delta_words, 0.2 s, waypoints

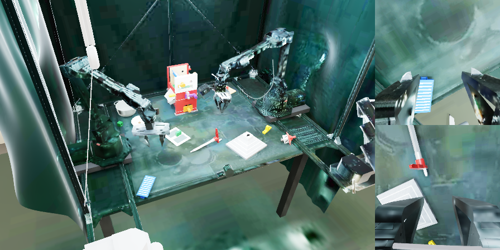R 162 769 1100, -7 99 -13, -23 11 97, 34. L -134 797 874, 15 99 8, 99 -14 -7, 54. Camera 936, 0 62 78, 100 0 0

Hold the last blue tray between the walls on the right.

R left 5 down 6 near 17 tipaway 2 ccw 5 tipleft 1 L left 13 down 17 near 35 tipaway 1 ccw 1 tipleft 1 open 1
